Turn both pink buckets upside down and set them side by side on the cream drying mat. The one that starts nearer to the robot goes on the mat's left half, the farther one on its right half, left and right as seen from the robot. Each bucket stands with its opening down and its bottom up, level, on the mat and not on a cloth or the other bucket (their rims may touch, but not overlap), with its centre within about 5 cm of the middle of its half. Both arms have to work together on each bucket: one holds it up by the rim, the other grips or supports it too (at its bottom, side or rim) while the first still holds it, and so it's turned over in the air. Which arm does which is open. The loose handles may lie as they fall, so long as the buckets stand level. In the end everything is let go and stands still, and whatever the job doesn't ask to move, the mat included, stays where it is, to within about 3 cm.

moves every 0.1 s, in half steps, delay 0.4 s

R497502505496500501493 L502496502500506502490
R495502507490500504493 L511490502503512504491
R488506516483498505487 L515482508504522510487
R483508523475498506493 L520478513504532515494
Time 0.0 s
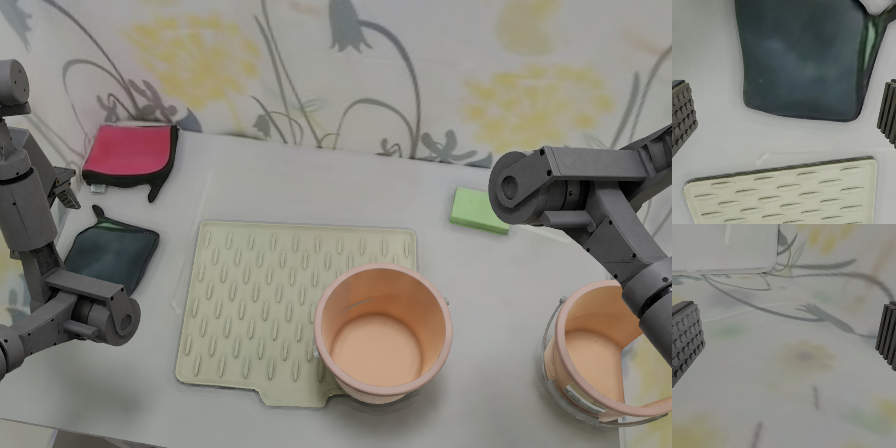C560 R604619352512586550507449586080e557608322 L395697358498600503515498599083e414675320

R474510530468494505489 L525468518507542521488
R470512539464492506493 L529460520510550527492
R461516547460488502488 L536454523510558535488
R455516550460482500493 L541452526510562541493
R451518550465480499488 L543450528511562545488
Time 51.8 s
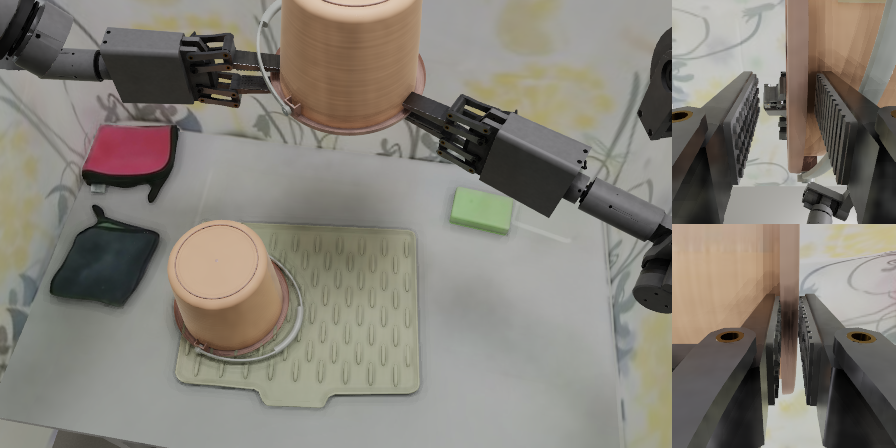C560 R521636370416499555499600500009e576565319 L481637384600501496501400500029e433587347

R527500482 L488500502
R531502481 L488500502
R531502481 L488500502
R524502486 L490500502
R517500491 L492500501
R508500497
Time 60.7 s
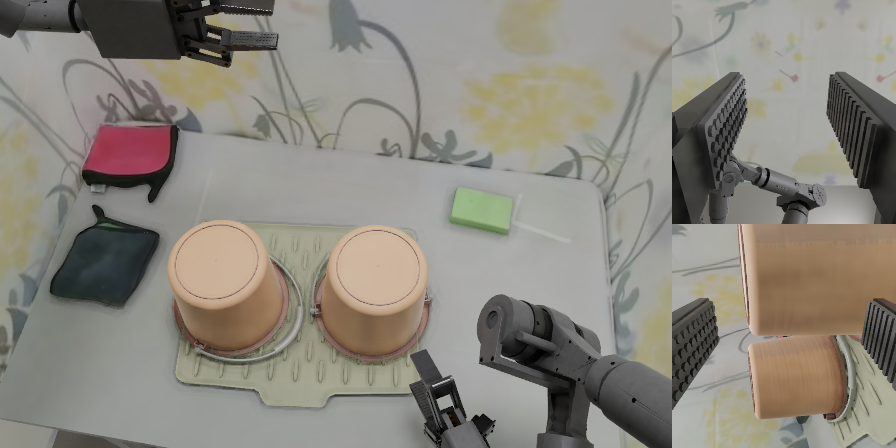C560 R527698309465524591508597478070e563660303 L482616383600501495501400500042e434571342

hold
hold
hold
hold
hold
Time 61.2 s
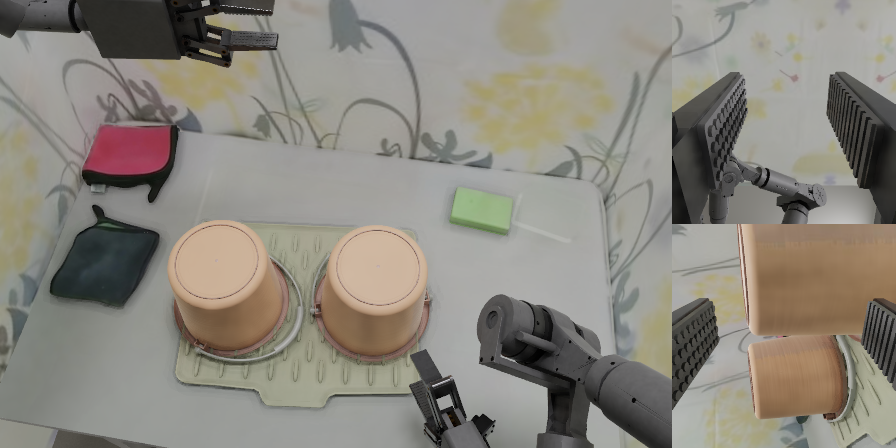C560 R527698309465524591508597478070e563660303 L482616383600501495501400500042e434571342

done
